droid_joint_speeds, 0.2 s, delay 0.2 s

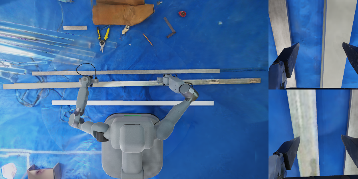R joints 21 52 -121 83 45 -17 -18, 373 -310 74, 0 0 -100, 100 2 0, 69. L joints 56 -46 -7 -79 41 9 72, 365 393 76, 0 -1 -100, -100 -2 0, 69. Camera 387 -6 2408, -5 -1 -100, -1 -100 1

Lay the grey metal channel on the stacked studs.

[-0.07, 0.24, 0.14, -0.33, 0.07, 0.01, -0.21, 0.32, -0.39, -0.16, 0.10, 0.44, 0.07, -0.19, 0.04, 0.31]
